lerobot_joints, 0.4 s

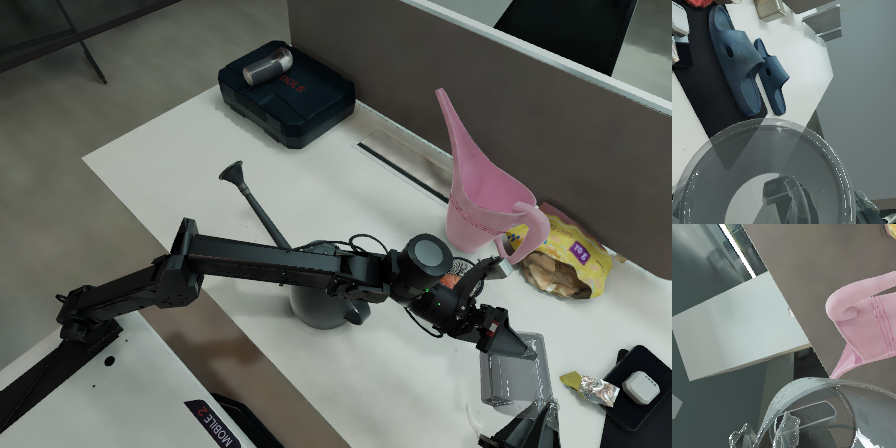R joints -24 84 19 81 -35 125, 369 -357 218, 96 20 18, 7 46 -89, 10. L joints -51 145 137 -3 25 -60, 408 -292 218, 24 -95 -20, -32 -27 91, 73. Camera 134 -194 732, 43 36 -83, 66 -75 1
{"right_j1.pos": -24.3, "right_j2.pos": 84.1, "right_j3.pos": 19.1, "right_j4.pos": 81.2, "right_j5.pos": -35.4, "right_j6.pos": 124.9, "right_grip.pos": 12, "left_j1.pos": -50.7, "left_j2.pos": 145.3, "left_j3.pos": 137.2, "left_j4.pos": -3.4, "left_j5.pos": 24.9, "left_j6.pos": -59.8, "left_grip.pos": 83}

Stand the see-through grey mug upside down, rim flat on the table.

{"right_j1.pos": -24.4, "right_j2.pos": 84.2, "right_j3.pos": 19.2, "right_j4.pos": 81.1, "right_j5.pos": -35.6, "right_j6.pos": 125.0, "right_grip.pos": 32, "left_j1.pos": -50.9, "left_j2.pos": 145.6, "left_j3.pos": 137.7, "left_j4.pos": -4.0, "left_j5.pos": 25.1, "left_j6.pos": -59.3, "left_grip.pos": 65}
